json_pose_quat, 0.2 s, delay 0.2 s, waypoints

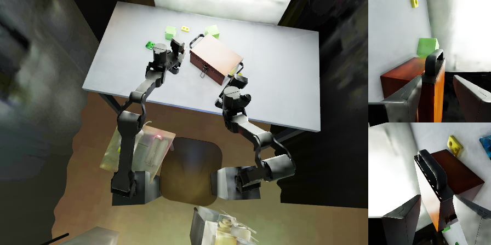R 436 -220 113, 91 -20 -35, -27 33 -90, 39. L 625 -20 106, 72 -64 -27, 19 -19 96, 38. Camera 1 8 902, 30 -1 -95, -4 -100 0
{"right": {"position": [0.436, -0.220, 0.113], "rotation": [0.414, -0.425, 0.703, -0.392], "gripper": 0.039}, "left": {"position": [0.625, -0.020, 0.106], "rotation": [0.550, 0.728, 0.322, 0.250], "gripper": 0.038}}

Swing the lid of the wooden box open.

{"right": {"position": [0.448, -0.222, 0.101], "rotation": [0.411, -0.424, 0.701, -0.400], "gripper": 0.038}, "left": {"position": [0.625, -0.022, 0.108], "rotation": [0.550, 0.727, 0.323, 0.252], "gripper": 0.039}}
